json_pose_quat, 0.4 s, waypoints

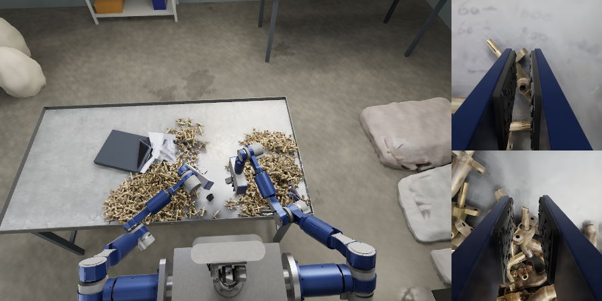R 477 -64 52, 1 6 -100, 99 17 2, 16. L 540 88 33, 33 -22 -92, -64 -76 -5, 8. Camera -92 12 1286, 54 -3 -84, -6 -100 0
{"right": {"position": [0.477, -0.064, 0.052], "rotation": [0.016, -0.644, -0.764, -0.024], "gripper": 0.016}, "left": {"position": [0.540, 0.088, 0.033], "rotation": [0.047, 0.918, -0.341, 0.198], "gripper": 0.008}}

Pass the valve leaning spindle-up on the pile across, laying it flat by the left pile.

{"right": {"position": [0.478, -0.062, 0.034], "rotation": [0.018, -0.646, -0.763, -0.024]}, "left": {"gripper": 0.000}}
